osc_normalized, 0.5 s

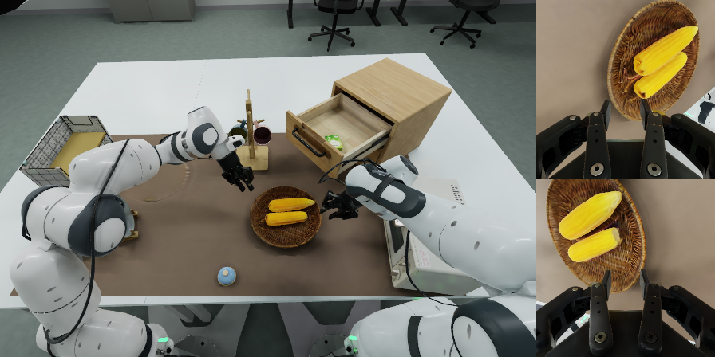R 386 -260 125, 6 52 -85, -32 -80 -51, 40. L 500 37 136, -32 -42 -85, -30 -80 52, 40. Camera -103 -59 961, 62 1 -79, -1 -100 -2

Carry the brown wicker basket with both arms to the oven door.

[0.007, -0.001, 0.006, 0.000, 0.000, 0.000, 0.08, 0.001, -0.001, 0.002, 0.000, 0.000, 0.000, 0.09]
